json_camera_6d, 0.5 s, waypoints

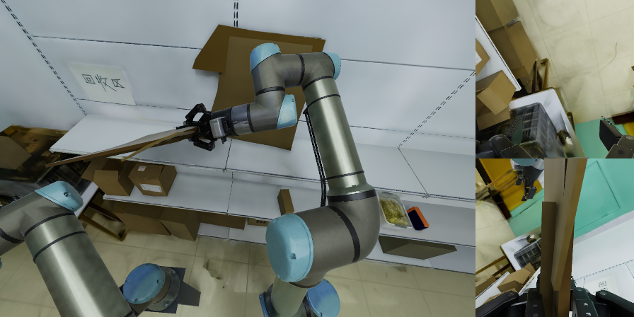R -164 -79 535, -94 12 33, -22 -93 -29, 26. L -671 195 533, -44 39 81, -46 68 -57, 87. Camera 1184, 3 -65 -76
{"right": {"position": [-0.164, -0.079, 0.535], "rotation": [-0.277, 0.339, -0.899, -0.218, -0.933, -0.285], "gripper": 0.026}, "left": {"position": [-0.671, 0.195, 0.533], "rotation": [0.773, 0.622, 0.122, -0.457, 0.681, -0.572], "gripper": 0.087}}

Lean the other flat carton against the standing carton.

{"right": {"position": [0.007, -0.168, 0.519], "rotation": [-0.294, -0.112, -0.949, -0.059, -0.989, 0.135], "gripper": 0.000}, "left": {"position": [-0.671, 0.195, 0.533], "rotation": [0.774, 0.621, 0.121, -0.457, 0.681, -0.572], "gripper": 0.087}}
